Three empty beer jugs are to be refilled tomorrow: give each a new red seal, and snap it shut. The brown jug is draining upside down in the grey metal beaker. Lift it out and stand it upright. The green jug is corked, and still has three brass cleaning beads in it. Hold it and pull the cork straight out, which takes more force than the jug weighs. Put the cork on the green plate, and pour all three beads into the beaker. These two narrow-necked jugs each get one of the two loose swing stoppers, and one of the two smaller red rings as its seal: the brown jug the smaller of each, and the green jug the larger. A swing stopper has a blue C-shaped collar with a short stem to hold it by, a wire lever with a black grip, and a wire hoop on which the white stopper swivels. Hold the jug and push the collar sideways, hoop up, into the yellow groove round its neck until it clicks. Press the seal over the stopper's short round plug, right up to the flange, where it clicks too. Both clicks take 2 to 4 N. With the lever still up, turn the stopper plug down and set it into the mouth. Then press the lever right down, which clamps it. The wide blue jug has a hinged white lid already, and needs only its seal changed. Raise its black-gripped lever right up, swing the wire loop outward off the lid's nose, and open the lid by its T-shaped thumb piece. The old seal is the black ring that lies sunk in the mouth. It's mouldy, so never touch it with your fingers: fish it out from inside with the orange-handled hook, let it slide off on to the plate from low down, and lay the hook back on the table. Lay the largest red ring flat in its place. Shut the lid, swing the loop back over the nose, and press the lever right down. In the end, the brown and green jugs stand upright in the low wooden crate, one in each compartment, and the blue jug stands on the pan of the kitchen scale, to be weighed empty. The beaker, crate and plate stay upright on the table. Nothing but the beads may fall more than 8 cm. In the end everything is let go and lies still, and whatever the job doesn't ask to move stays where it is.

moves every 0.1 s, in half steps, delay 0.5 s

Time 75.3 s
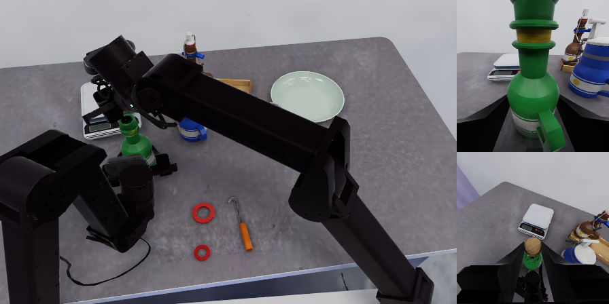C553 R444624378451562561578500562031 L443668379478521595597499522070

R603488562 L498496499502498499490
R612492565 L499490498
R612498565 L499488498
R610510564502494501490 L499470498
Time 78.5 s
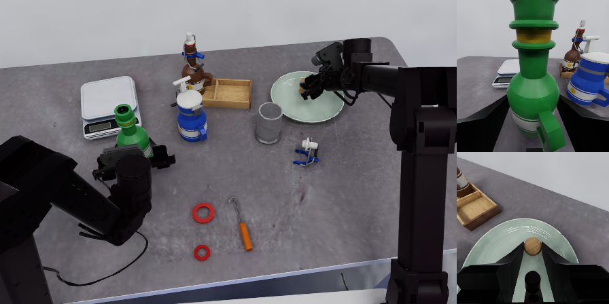C553 R552669439453562563579497561044 L443660379477522595597500523070

hold
hold
hold
hold
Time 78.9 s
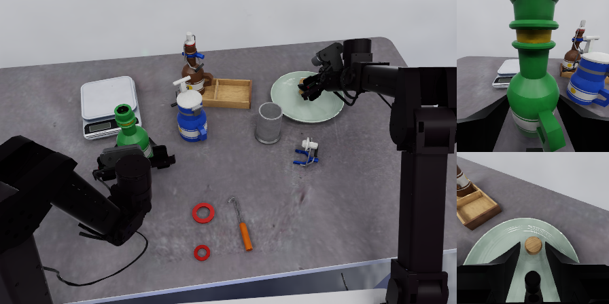C553 R551670439452562562578499562045 L443660379477522595597500523070

hold
L506498500499504498490
L515496500497508497490
L539496499493520491490
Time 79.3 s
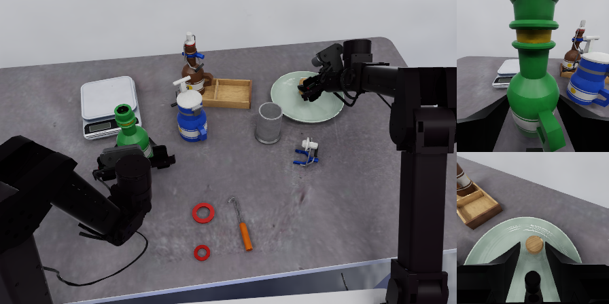C553 R551670438451562561578500563045 L443660379477522595597500523070

L563496496490530486490
L588496494486540481490
L602496492485546477490
L608496492485548475490
L607496490482548474490
L609492487482550474490
L609490487484550473490
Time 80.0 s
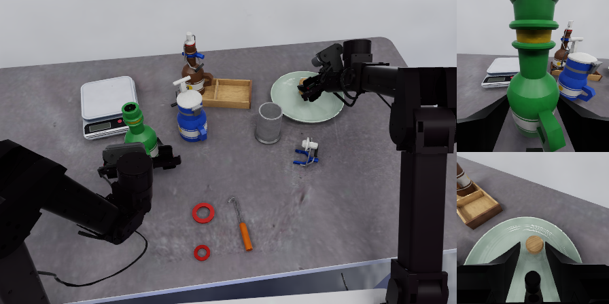C553 R551670438451562561578500563045 L453658378494527596599494508070

L609488487484550473490
L608490486484550473490
L610490483484550473490
L611488481484552473490
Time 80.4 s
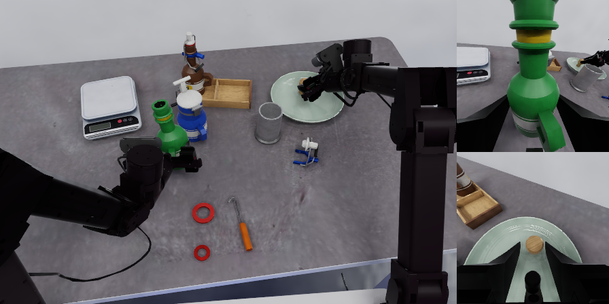C553 R551670438451562561578500563045 L472658376526536590596478481070

L611486481484552473490
L610484479484552473490
L610484477484552473490
L609484473484554473490
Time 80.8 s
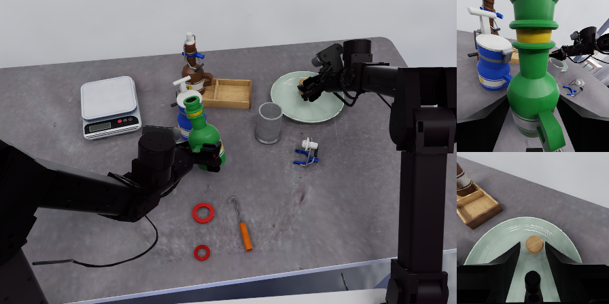C553 R551670438451562561578500563045 L491657375555537575582461458070

L606484471482556474490
L604482470482556474490
L584484474471544473490
L566488475462534476490
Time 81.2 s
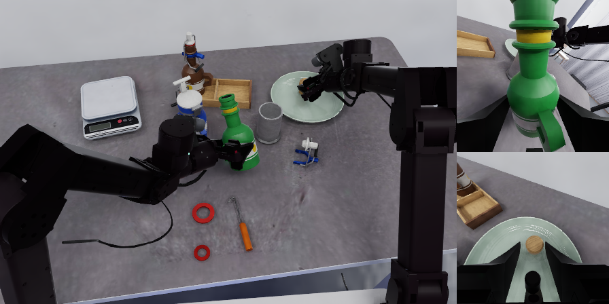C553 R551670438451562561578500563045 L510655374579532552560445442070

L537490483452520478490
L518488489449510481490
L510488491447504484490
L506488492448504486490
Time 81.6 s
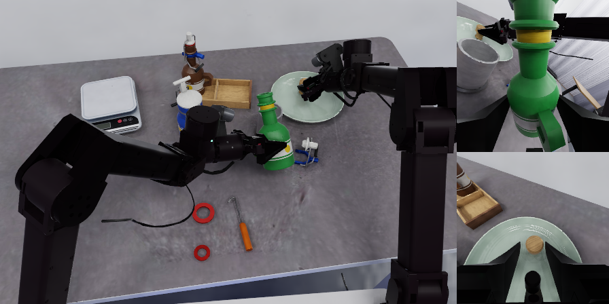C553 R551670438451562561578500563045 L529653372594523525533431436070

L504490493459504487490
L502492493470506490490
L500492494484506494490
L500492492493508496490
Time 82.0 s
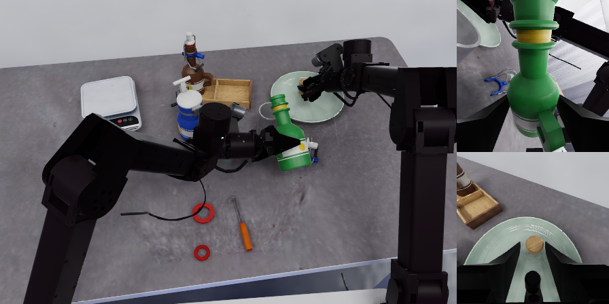C553 R551670438451562561578500563045 L534653371597517516522411460070

L502492491497508497490
L502492491499508498490
L502494491499508498490
L502494491499508498490
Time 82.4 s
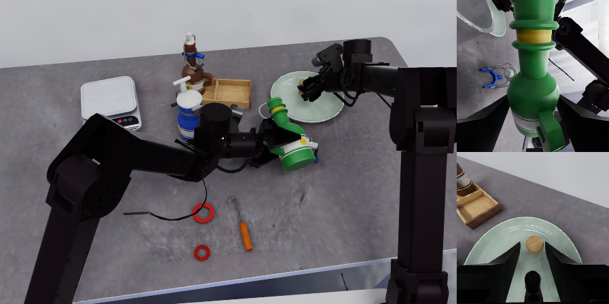C553 R551670438451562561578500563045 L534653371598515514518404478070

L500496492499506498490
L499498496
hold
hold
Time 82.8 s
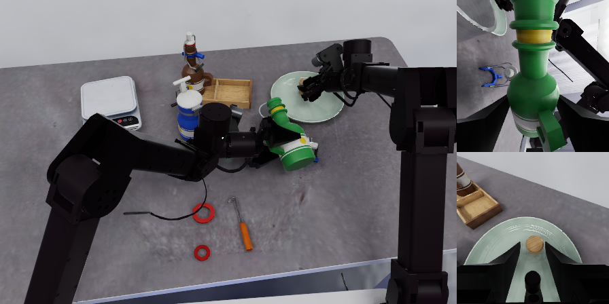C553 R551670438451562561578500563045 L534652371598515514517404480070

hold
hold
L501500502496500499490
L501502504489500499490
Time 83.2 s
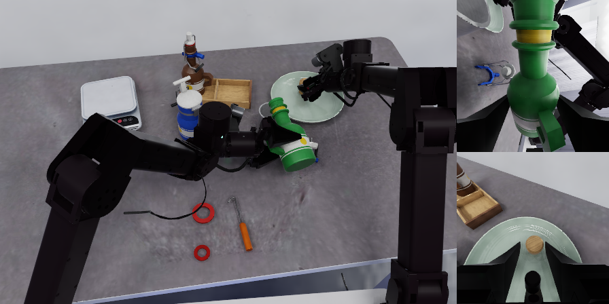C553 R551670438451562561578500563045 L534652370598514511516404479070

L502496508478498496490
L503490510469496494490
L503486510465496493490
L503482512462496492490
L503482512460496491490
L503480512458494491490
